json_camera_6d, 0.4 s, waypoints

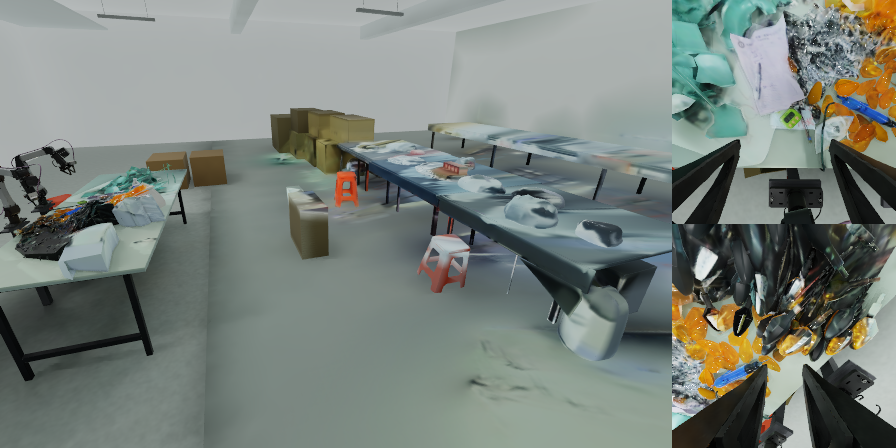R -2297 -157 2520, 16 88 44, -64 43 -64, 35. L -2447 -476 3028, 43 77 47, 31 37 -88, 90. Camera 1052, 0 -92 -39
{"right": {"position": [-2.297, -0.157, 2.520], "rotation": [0.756, 0.180, -0.629, -0.636, 0.430, -0.641], "gripper": 0.035}, "left": {"position": [-2.447, -0.476, 3.028], "rotation": [0.845, -0.528, 0.081, 0.313, 0.366, -0.876], "gripper": 0.090}}

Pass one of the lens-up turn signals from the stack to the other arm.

{"right": {"position": [-2.306, -0.097, 2.512], "rotation": [0.295, 0.500, -0.814, -0.955, 0.158, -0.250], "gripper": 0.034}, "left": {"position": [-2.447, -0.476, 3.028], "rotation": [0.845, -0.528, 0.081, 0.313, 0.366, -0.876], "gripper": 0.090}}
